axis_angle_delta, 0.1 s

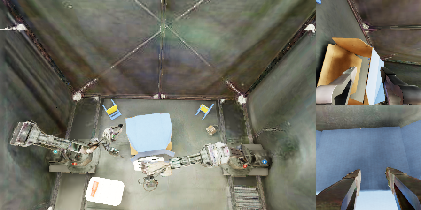R -30 58 147, 35 2 -94, -14 99 -3, 27. L 141 227 167, 64 -69 -32, 20 -25 95, 43. Camera -234 23 1239, 44 -1 -90, 2 -100 1

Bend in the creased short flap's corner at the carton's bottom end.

right position: 0.1 -0.1 2.9; rotation: 0.60 0.36 -0.71 4.4; gripper: 2.6
left position: 0.4 0.0 0.5; rotation: -0.62 0.72 0.31 6.2; gripper: 4.4
